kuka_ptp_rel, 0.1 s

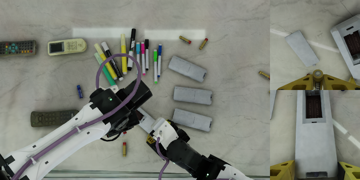R joints 59 84 13 29 10 9, 186 -59 14, 53 53 -66, 71 -70 1, 45. L joints -49 104 74 -60 4 -70, 206 50 66, -6 -4 -100, 36 -93 2, 9. Camera 151 -1 847, 20 1 -98, 0 -100 -1

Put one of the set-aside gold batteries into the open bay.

R: GRIP(34.9)
L: PTP_REL {A1 -0.20, A2 3.07, A3 4.50, A4 -1.20, A5 -1.22, A6 -5.54}
L: GRIP(4.4)
